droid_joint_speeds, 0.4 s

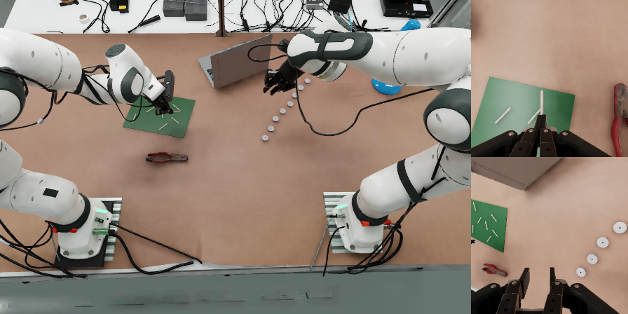R joints 16 -5 15 -138 44 141 -1, 428 -187 233, 1 48 -88, -1 -88 -48, 31. L joints -10 8 -21 -141 -25 155 80, 419 219 113, -1 -30 -95, -100 2 0, 2. Camera -222 -25 1076, 40 -3 -91, -3 -100 2

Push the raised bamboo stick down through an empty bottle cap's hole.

[0.13, 0.24, 0.05, 0.11, 0.98, 0.05, -0.76, 0.64, 0.13, 0.29, -0.43, 0.33, -1.28, 0.08, 0.93, 1.00]
